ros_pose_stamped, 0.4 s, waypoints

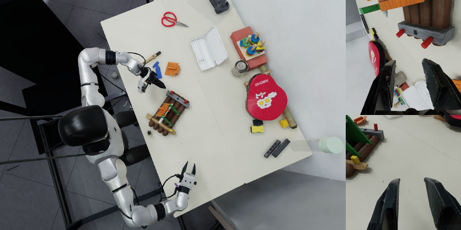R 294 -250 120, 59 72 -37, 77 -64 0, 29. L 310 153 129, 51 -61 -61, -21 60 -77, 33. Camera 240 -160 1040, 7 17 -98, 93 -37 0
right_pose: {position: {x: 0.2936, y: -0.2495, z: 0.1203}, orientation: {x: -0.749, y: -0.353, z: -0.508, w: 0.238}}
right_gripper: {position: 0.0290}
left_pose: {position: {x: 0.3104, y: 0.1525, z: 0.1292}, orientation: {x: -0.209, y: 0.872, z: -0.396, w: 0.200}}
left_gripper: {position: 0.0331}

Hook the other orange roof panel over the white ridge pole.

right_pose: {position: {x: 0.2936, y: -0.2497, z: 0.1205}, orientation: {x: -0.749, y: -0.352, z: -0.508, w: 0.238}}
right_gripper: {position: 0.0295}
left_pose: {position: {x: 0.3289, y: 0.1981, z: 0.1129}, orientation: {x: -0.422, y: 0.787, z: -0.434, w: 0.119}}
left_gripper: {position: 0.0343}
